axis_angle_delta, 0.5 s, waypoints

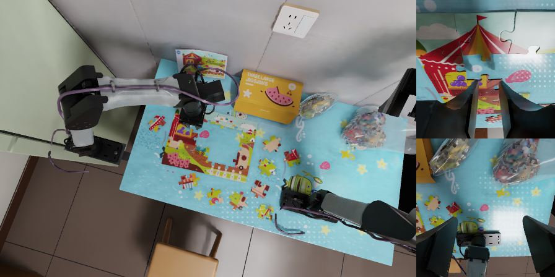R 272 -446 301, 45 -1 -89, -1 -100 0, 86. L 168 69 29, 2 -4 -100, 3 -100 4, 26. Camera -10 -35 832, 18 5 -98, 26 -97 0

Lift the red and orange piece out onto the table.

right position: 0.0 0.0 0.0; rotation: 0.66 0.56 -0.50 0.1; gripper: 8.7
left position: -0.3 0.5 -1.6; rotation: 0.84 0.54 -0.05 2.6; gripper: 2.6
